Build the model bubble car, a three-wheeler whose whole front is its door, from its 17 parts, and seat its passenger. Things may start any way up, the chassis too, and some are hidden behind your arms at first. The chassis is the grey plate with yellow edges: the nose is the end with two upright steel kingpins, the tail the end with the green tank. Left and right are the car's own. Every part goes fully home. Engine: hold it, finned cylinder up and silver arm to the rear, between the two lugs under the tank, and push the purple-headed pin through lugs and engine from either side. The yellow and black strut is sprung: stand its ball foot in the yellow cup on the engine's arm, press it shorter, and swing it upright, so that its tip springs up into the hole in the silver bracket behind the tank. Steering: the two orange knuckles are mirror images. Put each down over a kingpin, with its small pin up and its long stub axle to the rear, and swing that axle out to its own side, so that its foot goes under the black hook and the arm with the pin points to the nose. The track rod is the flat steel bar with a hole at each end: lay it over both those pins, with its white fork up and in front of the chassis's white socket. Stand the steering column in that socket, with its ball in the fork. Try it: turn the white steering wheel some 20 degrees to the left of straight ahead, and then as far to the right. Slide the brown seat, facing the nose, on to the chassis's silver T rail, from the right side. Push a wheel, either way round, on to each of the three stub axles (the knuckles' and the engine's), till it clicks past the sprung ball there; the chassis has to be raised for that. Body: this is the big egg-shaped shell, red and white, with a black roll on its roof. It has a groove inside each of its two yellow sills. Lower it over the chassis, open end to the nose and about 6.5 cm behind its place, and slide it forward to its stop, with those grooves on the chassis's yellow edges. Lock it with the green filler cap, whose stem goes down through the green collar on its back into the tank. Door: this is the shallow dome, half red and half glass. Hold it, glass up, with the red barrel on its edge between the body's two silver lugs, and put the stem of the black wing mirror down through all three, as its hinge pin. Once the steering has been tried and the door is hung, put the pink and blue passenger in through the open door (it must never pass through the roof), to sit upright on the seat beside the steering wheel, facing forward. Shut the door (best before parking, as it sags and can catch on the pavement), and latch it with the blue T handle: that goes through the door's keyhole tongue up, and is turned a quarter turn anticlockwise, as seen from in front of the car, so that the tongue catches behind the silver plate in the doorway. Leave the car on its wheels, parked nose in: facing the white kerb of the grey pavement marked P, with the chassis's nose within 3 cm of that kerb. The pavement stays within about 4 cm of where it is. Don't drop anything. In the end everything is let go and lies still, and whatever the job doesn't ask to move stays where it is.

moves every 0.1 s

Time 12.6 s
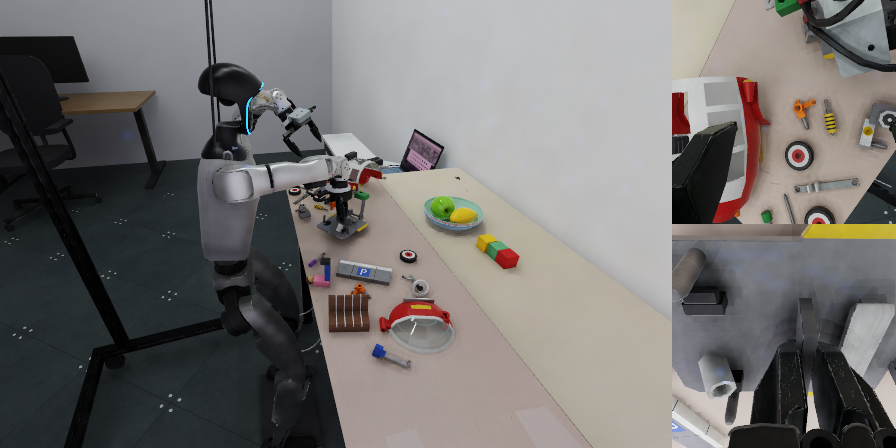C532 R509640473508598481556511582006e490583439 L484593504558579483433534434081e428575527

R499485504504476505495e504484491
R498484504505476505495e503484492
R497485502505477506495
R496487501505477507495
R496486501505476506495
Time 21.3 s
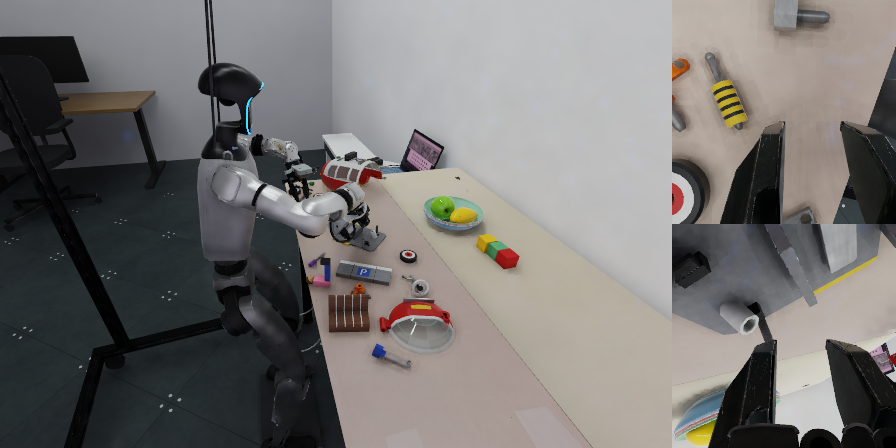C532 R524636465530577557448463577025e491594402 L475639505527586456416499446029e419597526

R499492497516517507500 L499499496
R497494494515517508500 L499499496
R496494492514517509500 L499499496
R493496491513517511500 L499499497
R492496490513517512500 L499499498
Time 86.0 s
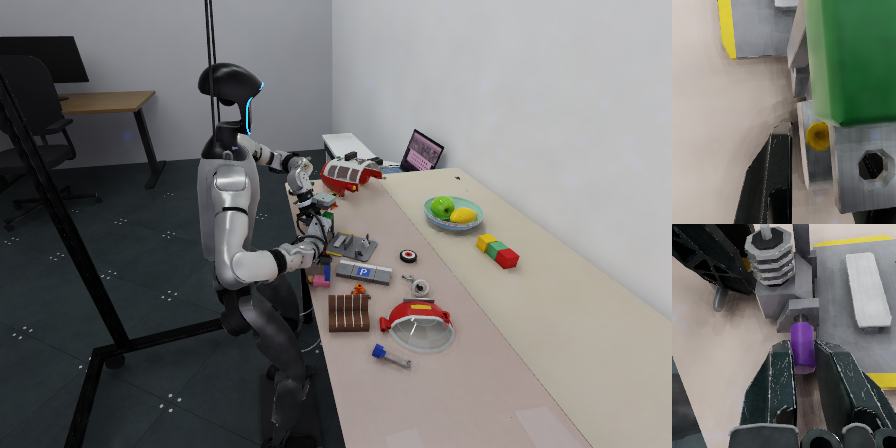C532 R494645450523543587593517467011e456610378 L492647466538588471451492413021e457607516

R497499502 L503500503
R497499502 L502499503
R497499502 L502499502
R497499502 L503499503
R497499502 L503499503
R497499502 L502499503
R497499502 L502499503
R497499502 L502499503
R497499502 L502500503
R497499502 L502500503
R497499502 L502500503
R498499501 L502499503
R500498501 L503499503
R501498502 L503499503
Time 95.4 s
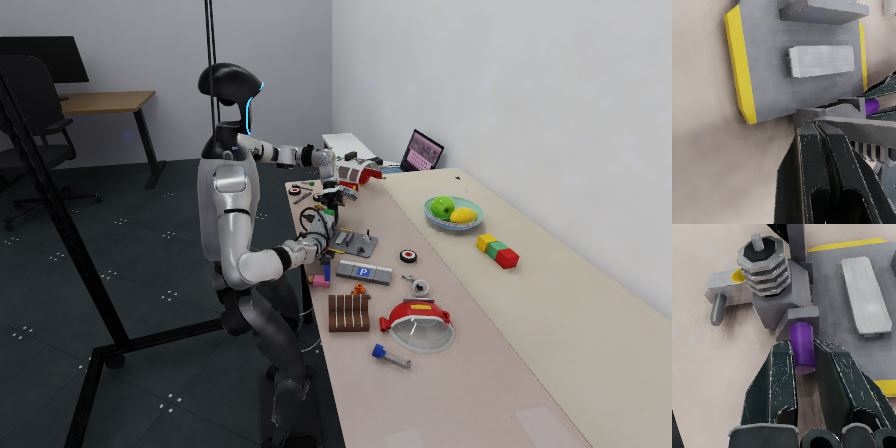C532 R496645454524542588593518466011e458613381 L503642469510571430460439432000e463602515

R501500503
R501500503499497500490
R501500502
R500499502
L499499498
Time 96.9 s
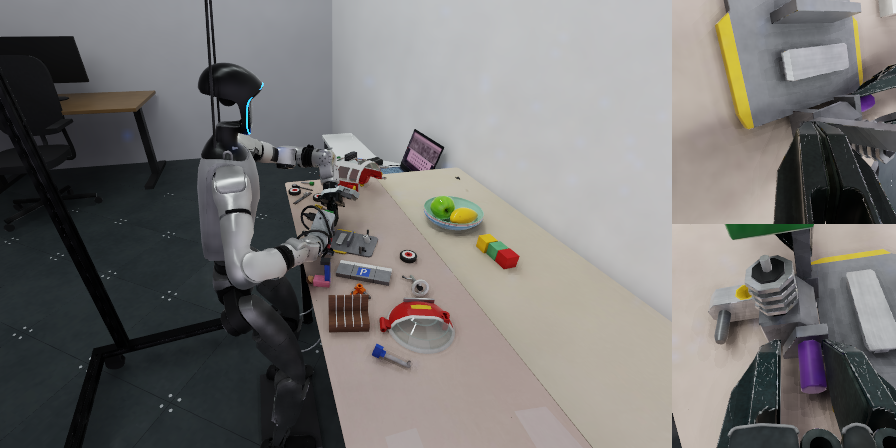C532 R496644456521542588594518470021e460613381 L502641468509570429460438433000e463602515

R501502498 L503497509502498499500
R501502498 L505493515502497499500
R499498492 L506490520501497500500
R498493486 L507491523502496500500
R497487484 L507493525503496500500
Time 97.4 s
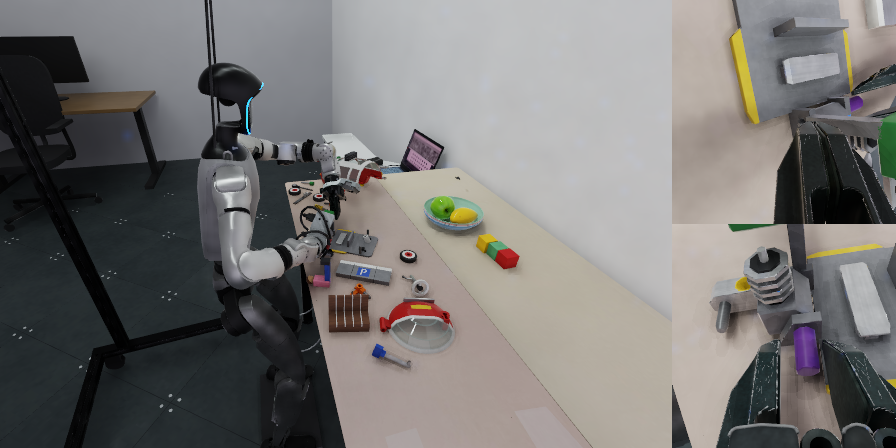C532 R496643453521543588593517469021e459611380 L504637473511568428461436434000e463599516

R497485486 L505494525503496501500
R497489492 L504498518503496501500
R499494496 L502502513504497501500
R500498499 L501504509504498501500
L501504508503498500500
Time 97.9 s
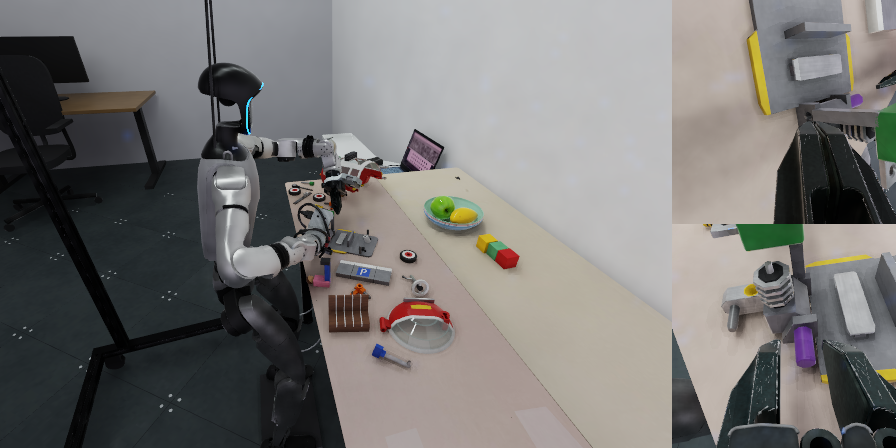C532 R495639450522542588593517469021e457607377 L505635476512569428462436433000e463596517

R500501498 L501504508503498500500
R500501498 L501504508503498500500
L501503507503498500500
L501502504
L501501502
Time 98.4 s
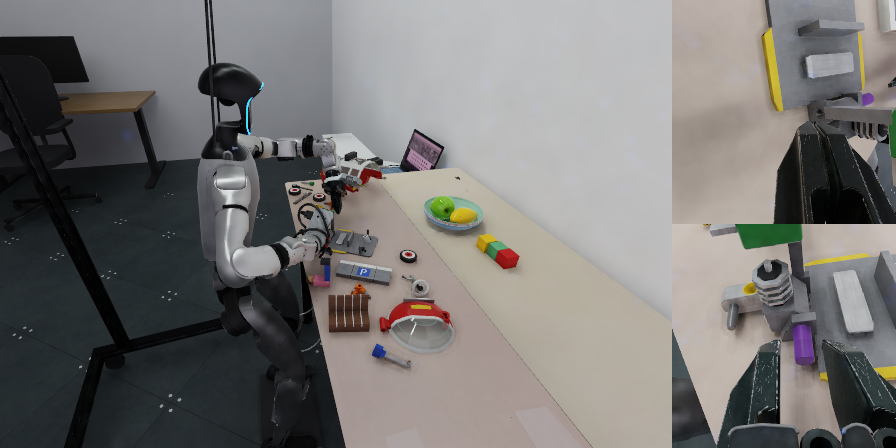C532 R495639450522542588593517469021e457607377 L506636478513571431463439430000e462596517

hold
hold
hold
hold
L502498501502503497528
L504497503504505494528
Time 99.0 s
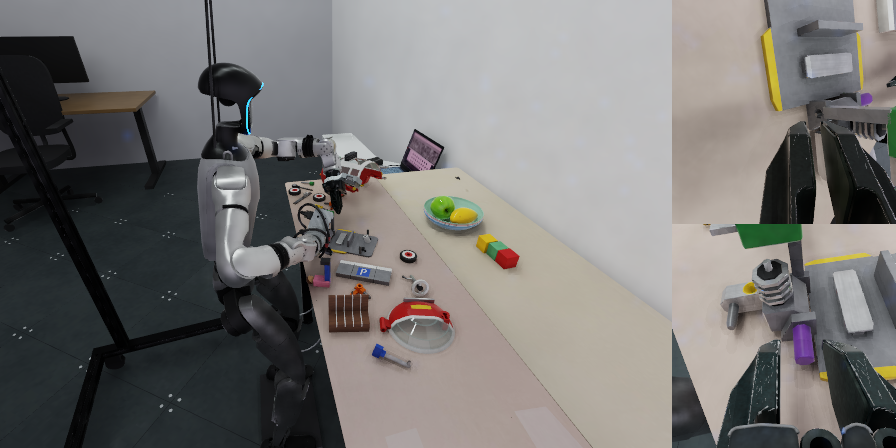C532 R495639450522542588593517469021e457607377 L506635478513571431462439430016e462596517

L507496505508508489520
L508496506510510486500
L508496506512512484500
L508496507512513483500
L508496508512513483500
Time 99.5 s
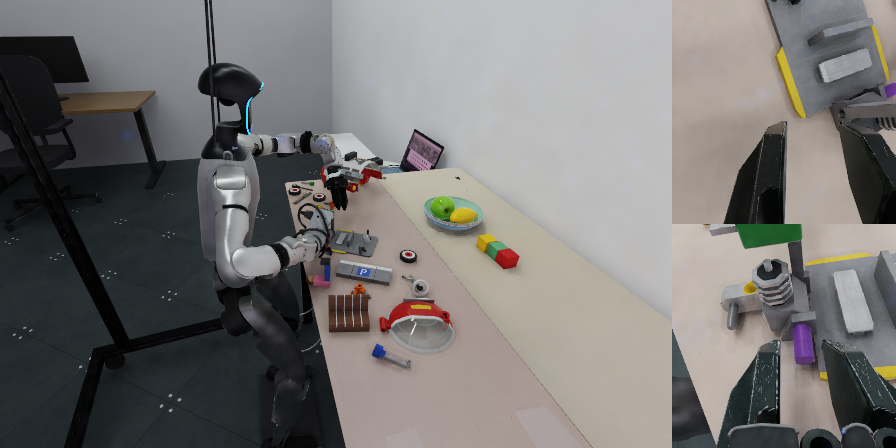C532 R495639450522542588593517469021e457607377 L509633481518577439441459431027e462593519

L508496509512512483500
L507495509512513483500
L507495509512513483500
L507494509513513483500
L507494508512514483500
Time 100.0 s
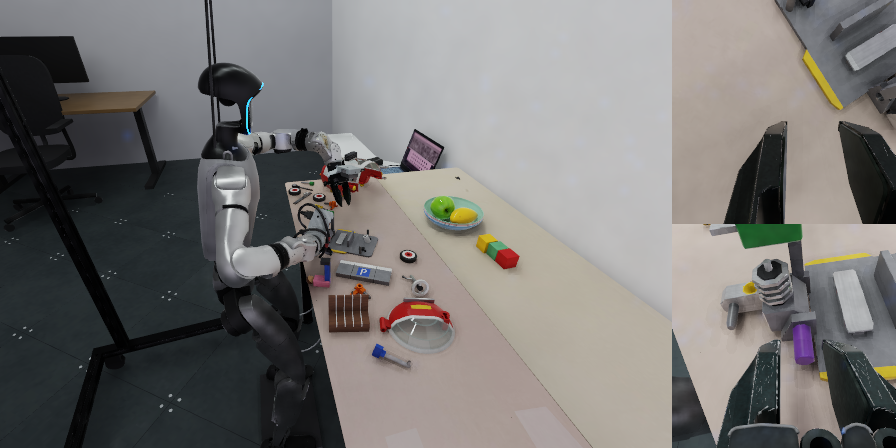C532 R495639450522542588593517469021e457607377 L511632485527581448422486439027e459590521

L506493508512514484500
L505493508512514484500
L504492508512514484500
L503492506512515484500
L502492505512516485500
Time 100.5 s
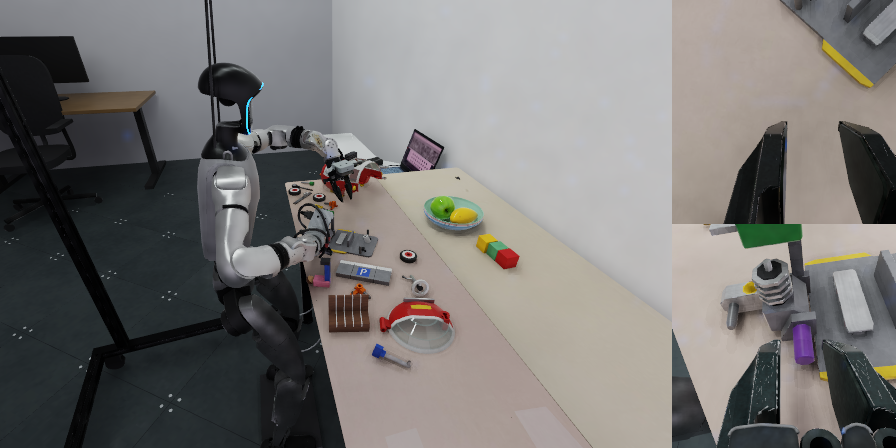C532 R495639450522542588593517469021e457607377 L512629488535582455411514456027e456587523

L501492504512516485500
L500493504511517485500
L498493503511517486500
L497494502511517486500
L495494501511517487500
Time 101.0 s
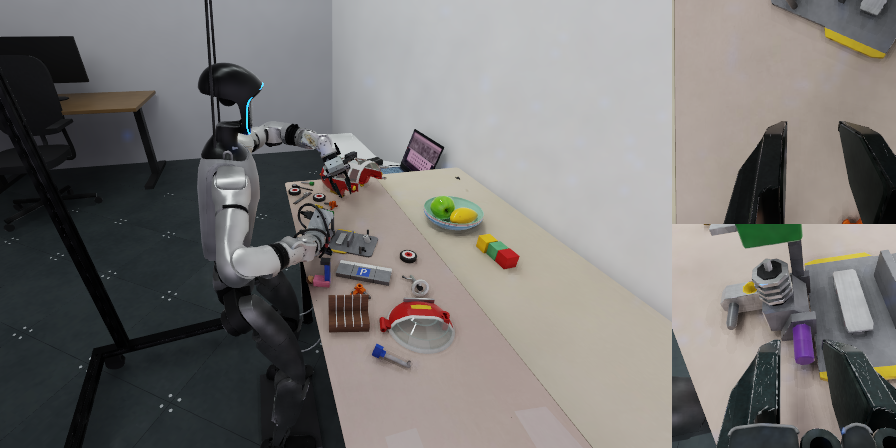C532 R495639450522542588593517469021e457607377 L511626490541581458409537482027e452585525

L494495501511517488500
L493496499511518488500
L492497499511518489500
L491497499511518489500
L490497498510518489500
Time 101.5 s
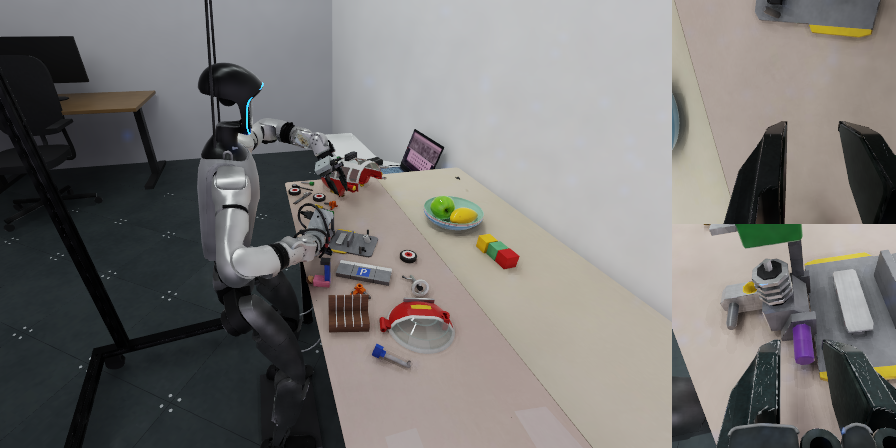C532 R495639450522542588593517469021e457607377 L508624490544580460416553512027e447583527

L489498498510518489500
L488500497510519490500
L487501497510519491500
L486502498510519492500
L485502498511519492500
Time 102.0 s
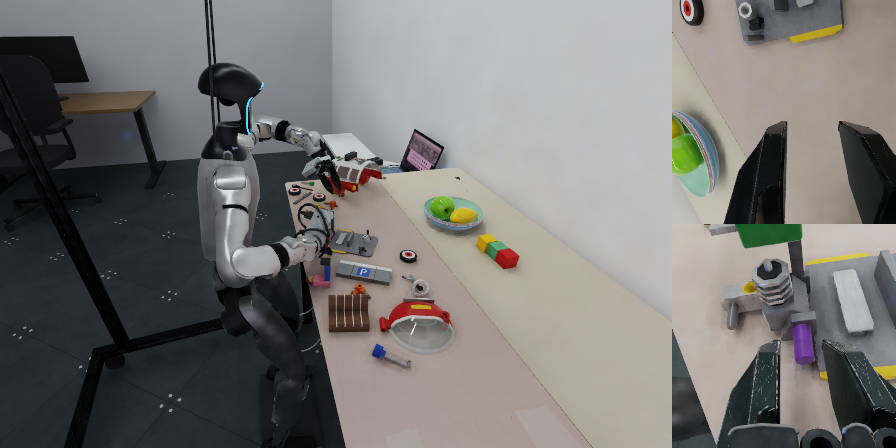C532 R495639450522542588593517469021e457607377 L503623489545579459432560542027e443581528

L484503498511519492500
L483505499511519493500
L483506499510520494500
L483507500510520494500
L482508501511520495500
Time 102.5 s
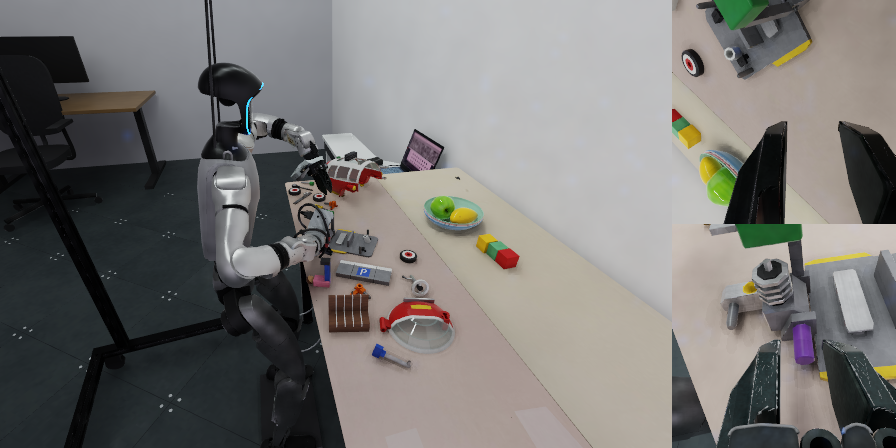C532 R495639450522542588593517469021e457607377 L497624489542581459455558568027e440579528

L482509502511519495500
L482510502511519496500
L482510504511519496500
L483510506512520497500
L483511508512520497500
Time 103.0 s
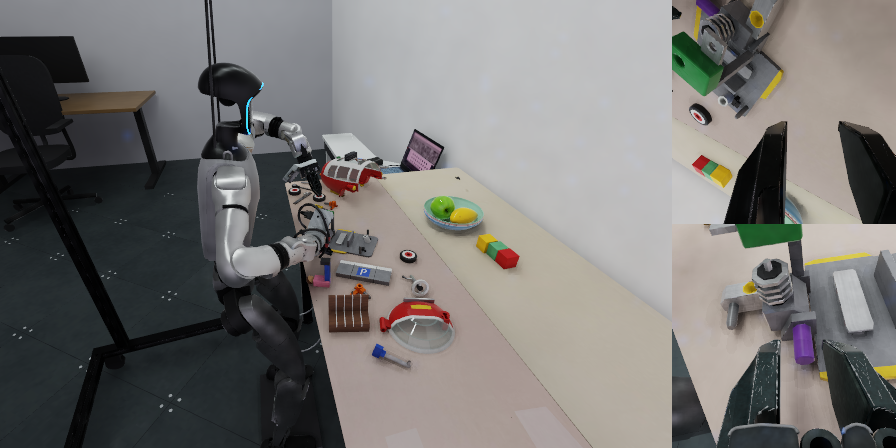C532 R495639450522542588593517469021e457607377 L490627490536585461482547586027e437578528

L484512510512519498500
L485512513513519498500
L487513514513519499500
L488513516513519499500
L490514519514518499500
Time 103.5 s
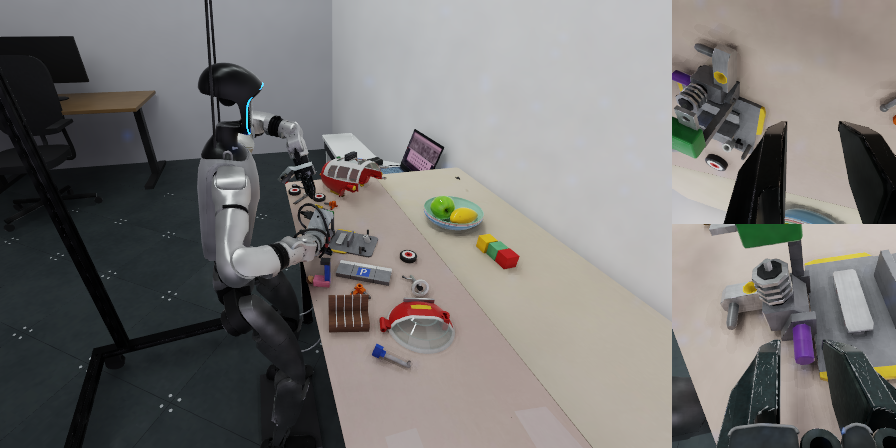C532 R495639450522542588593517469021e457607377 L485631495529590467511531594027e437578528

L492513520514517499500
L495513522515517500500
L498513524515517500500e506509501
L502511525514516500500e507510501
L505508524513514499500
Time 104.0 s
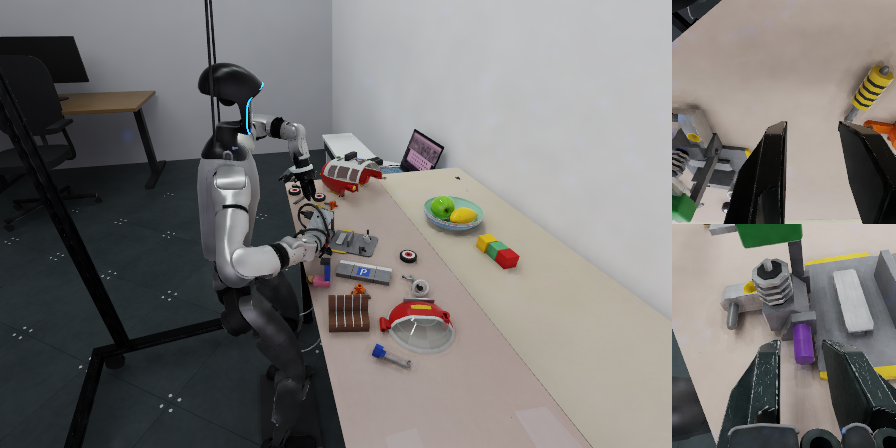C532 R495639450522542588593517469021e457607377 L484636503523595478537513592027e439580528

L508504522512511498500
L506505517509508499500
L506504514507506499500
L505504512506505500500
L504504511506505500500
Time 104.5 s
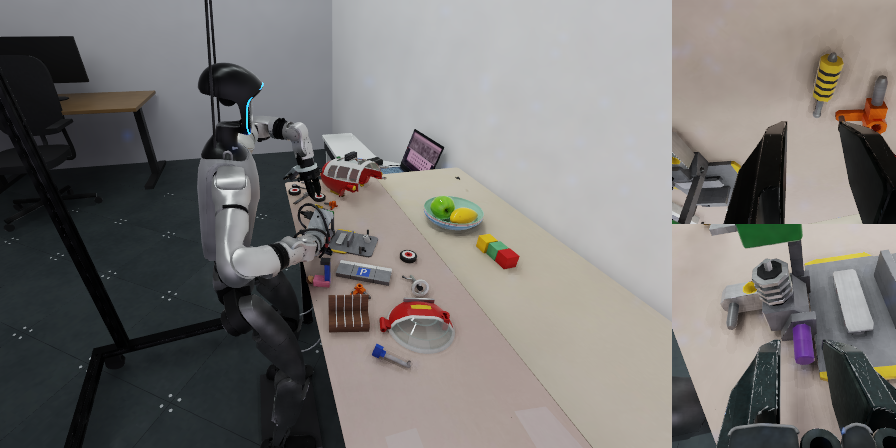C532 R495639450522542588593517469021e457607377 L488636508524596485549502587027e441582528

L503505511506505501500
L504504511506505500500
L503504509504503500500
L501503507
L500502504
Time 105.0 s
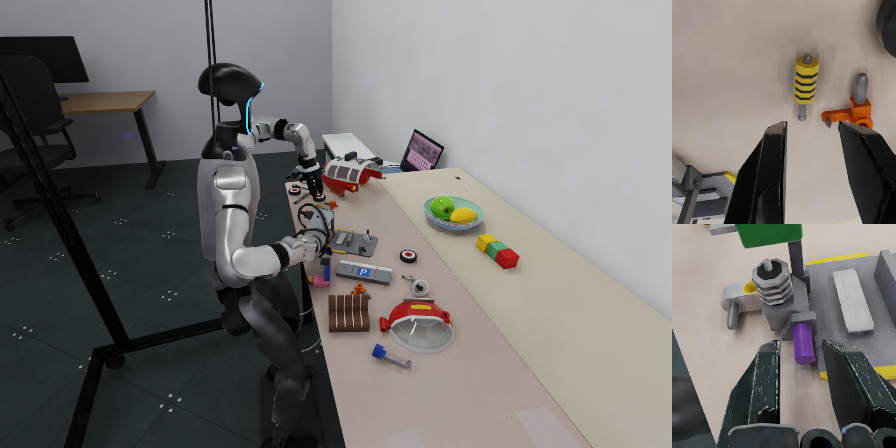C532 R495639450522542588593517469021e457607377 L489637510524596488554497584027e443582528

L499502503
L499502503
L499502503
L499502502
L499501502
hold
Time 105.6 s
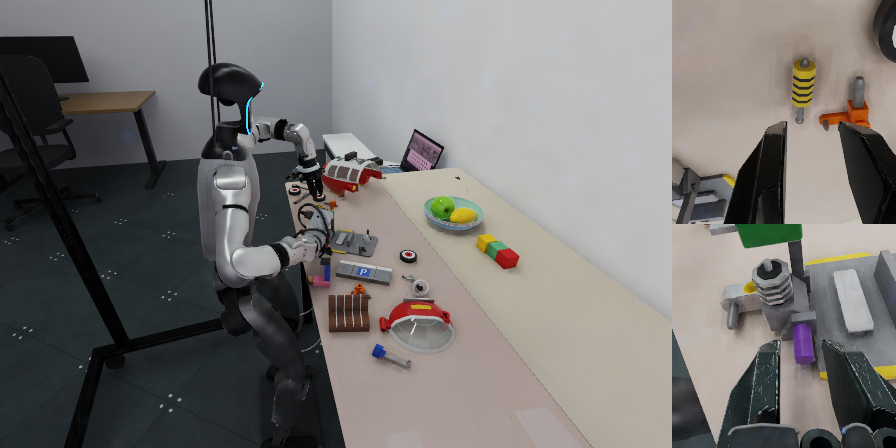C532 R495639450522542588593517469021e457607377 L489637510524597489554497584027e443582528

hold
hold
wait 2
L501508498
L502515497501500501500
L502514497
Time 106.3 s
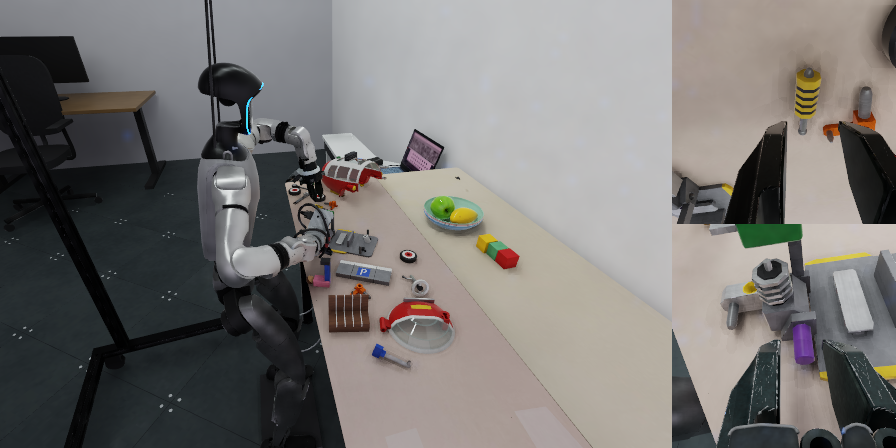C532 R495639450522542588593517469021e457607377 L489641510522597489554497584027e443584528

L503511498
L503510498
L503510497
L502509498e505498499
L502507499e505495499
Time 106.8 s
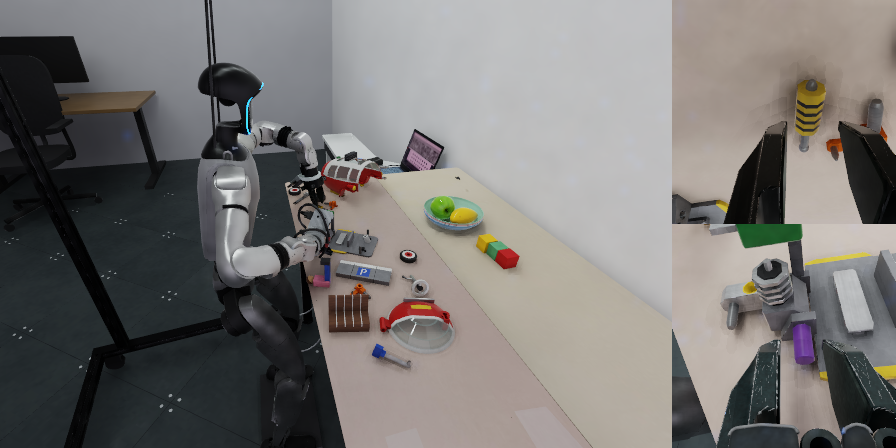C532 R495639450522542588593517469021e457607377 L490645510523597490554496584027e445585528

L501507497
L499509497
L501508497
L501505497
L501503498500500500472
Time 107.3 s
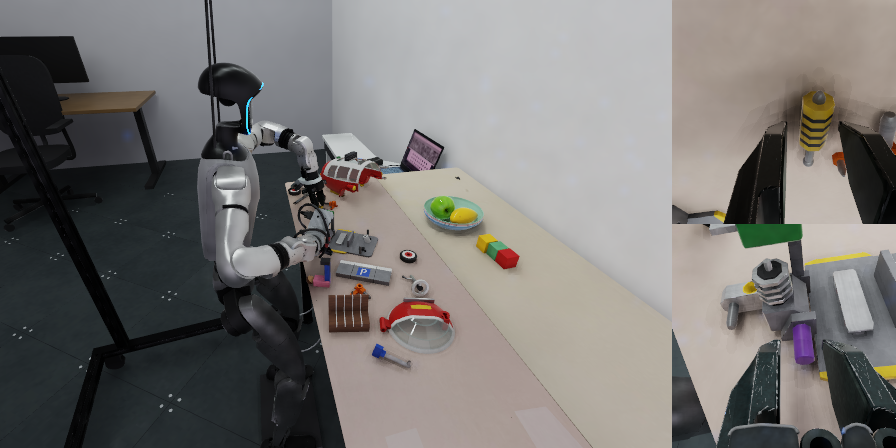C532 R495639450522542588593517469021e457607377 L490648509522597490553497585020e446585527

L501501499500500500472
L500500499500500500486
L500500498500500501487
L500500498500500501487
L500500499500500500487
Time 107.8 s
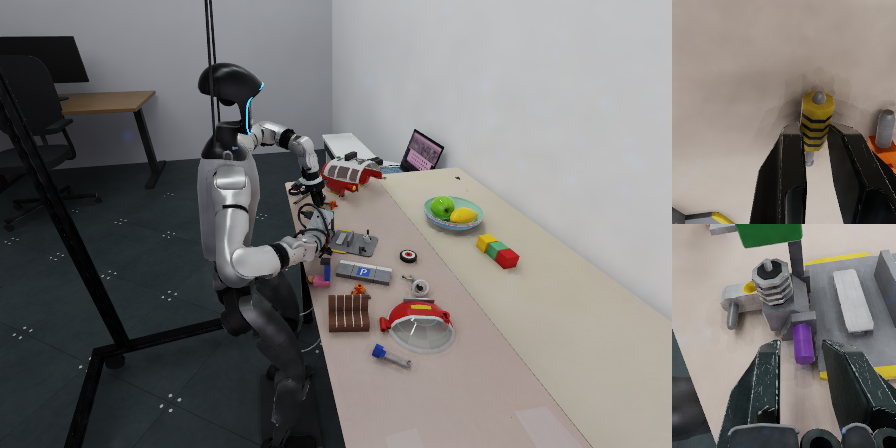C532 R495639450522542588593517469021e457607377 L491648509522597491553496585013e447586527

hold
hold
hold
hold
L500489500
L500478500
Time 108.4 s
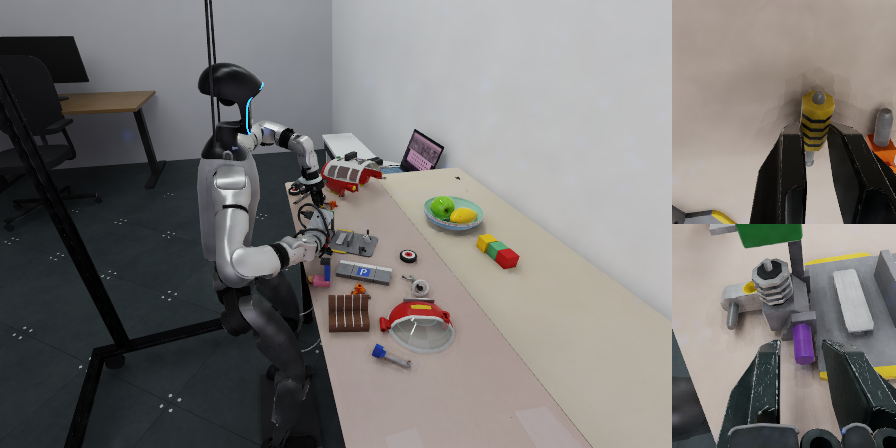C532 R495639450522542588593517469021e457607377 L491646509523597491553496585013e447585527

L512475491495499496490
L523480481490498491490
L523487481490498491490
L527486479489497489490
L529485476487496489490
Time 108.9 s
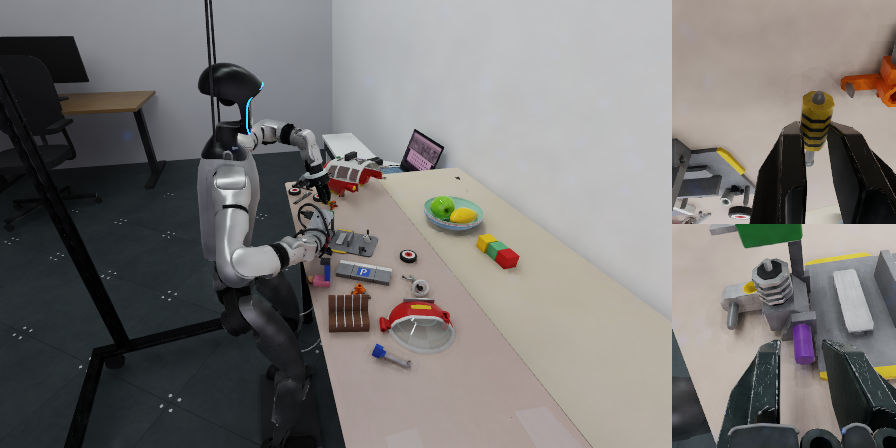C532 R495639450522542588593517469021e457607377 L498639502533592480551501586013e448584527

L524488481489496491490
L524486481487494491490
L526485478485493490490
L528482474481492490490
L528481475481491491490
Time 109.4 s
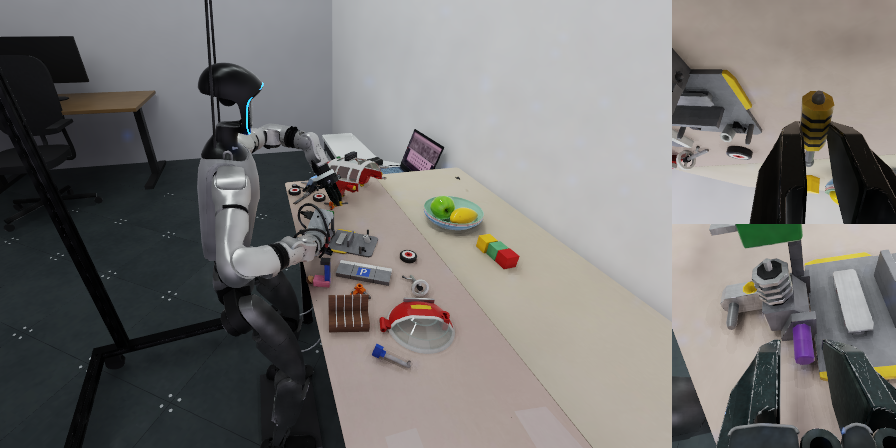C532 R495639450522542588593517469021e457607377 L508635493546582465543514589013e451588526

L526482479480489493490
L524483481480488494490
L521484485481487496490
L520484486481487497490e504504498
L518486488481487499490
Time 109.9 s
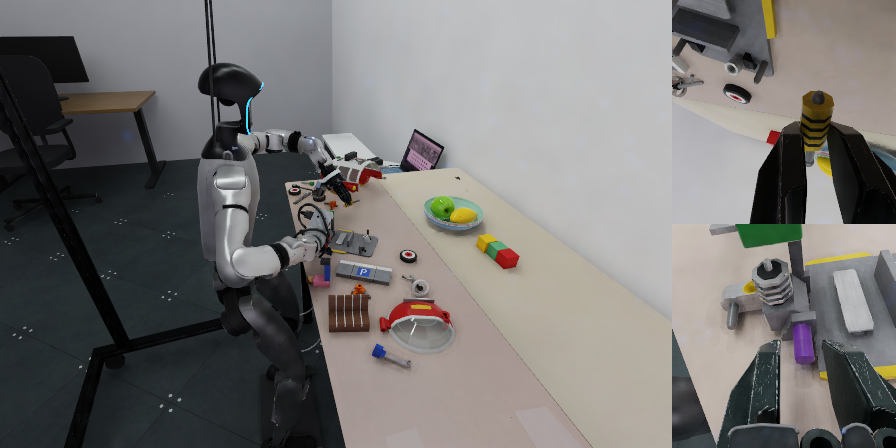C532 R495639450522542588593517469021e457607377 L516631486557568454527537589013e453592524

L517488490481487500490
L515490492481486501490
L515490495482486502490
L514490497482485502490
L513491499482486503490
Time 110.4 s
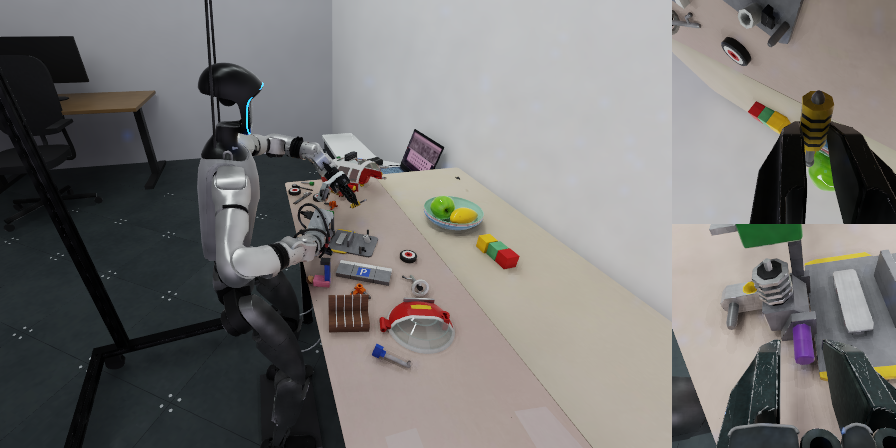C532 R495639450522542588593517469021e457607377 L521630483564559451507560580013e453595523

L511492500482486504490
L511492500483486505490
L509494501483486506490
L509494502483486506490
L507495503483486507490
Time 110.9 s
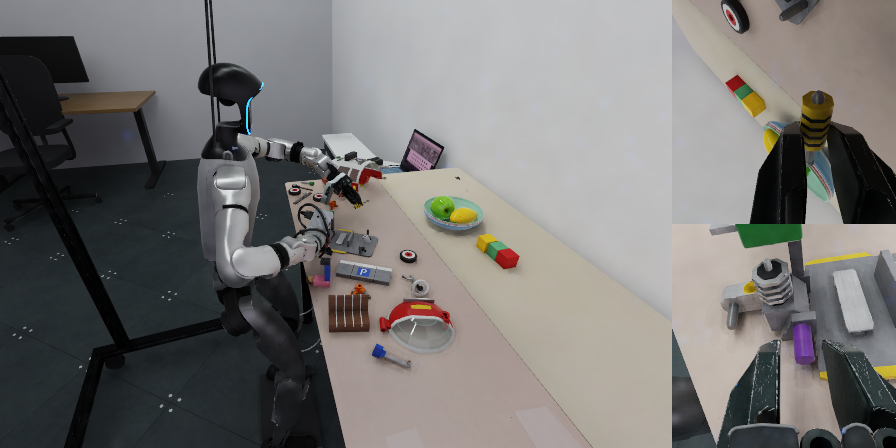C532 R495639450522542588593517469021e457607377 L524631484568555451483576563013e453599523

L506496503483487507490
L505497503483487508490
L504497503483488508490
L503497502483488509490
L502498502483489509490
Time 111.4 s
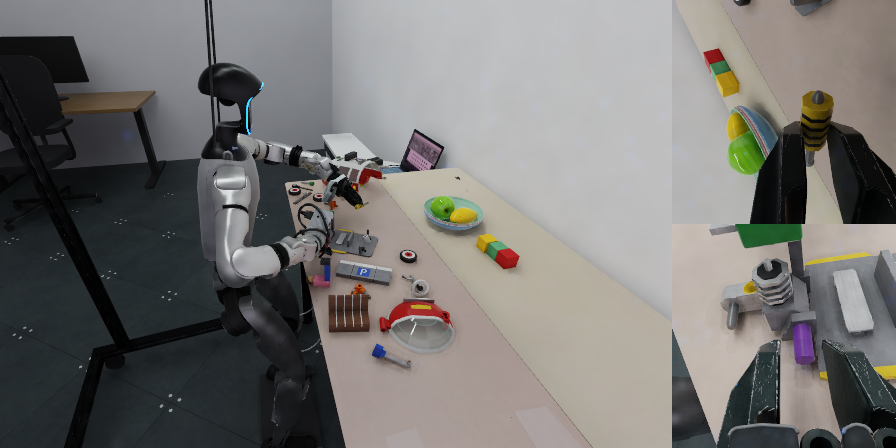C532 R495639450522542588593517469021e457607377 L524633485568555452461583539013e451601522

L500498501483489510490
L499498501483490510490
L498498499482491510490
L497497497482492510490
L497497498482491510490
